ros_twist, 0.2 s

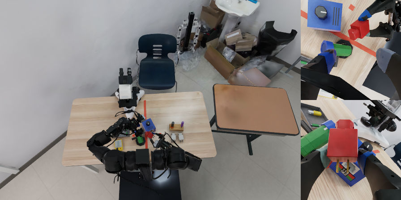R 247 -36 120, 65 75 -10, 67 -52 53, 36. L 257 30 231, 11 -50 -86, -85 -50 18, 58. Camera -182 -38 1380, 51 0 -86, -4 -100 -2

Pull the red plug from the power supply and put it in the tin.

right_twist: {linear: {x: 0.001, y: 0.025, z: 0.047}, angular: {x: -0.09, y: -0.50, z: 0.42}}
right_gripper: {position: 0.000}
left_twist: {linear: {x: -0.037, y: -0.011, z: -0.009}, angular: {x: 0.08, y: 0.11, z: 0.05}}
left_gripper: {position: 0.058}
